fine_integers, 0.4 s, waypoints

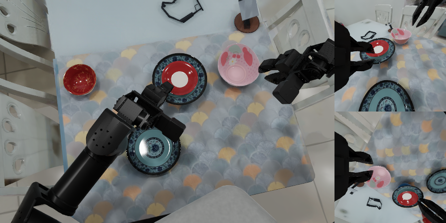R 481 -348 117, 26 24 -94, 72 59 35, 23. L 490 -37 103, 38 -44 -81, -53 62 -59, 20. Camera 180 31 1091, 24 -5 -97, -20 -98 0
48115,-34818,11721,12648,26854,5070,2325,48958,-3726,10255,-9709,26268,-8496,1999

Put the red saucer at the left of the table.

48677,-35105,15118,12533,26748,5097,2402,49474,-4507,9223,-9601,26327,-8512,0
